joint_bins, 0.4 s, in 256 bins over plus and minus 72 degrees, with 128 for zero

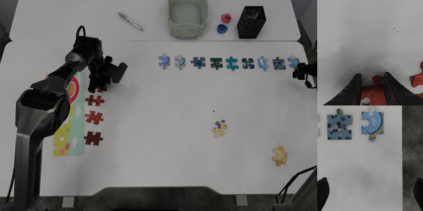R joints -28 136 -115 12 55 -35, 503 -528 81, 37 1 -93, 3 -100 0, 99. L joints -14 140 -113 -3 66 99, 471 194 13, -2 -6 -100, -94 34 -1, 24. Camera -5 0 863, 42 0 -91, 3 -100 2

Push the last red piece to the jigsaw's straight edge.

128 128 128 128 128 128 254 128 128 128 130 127 127 61
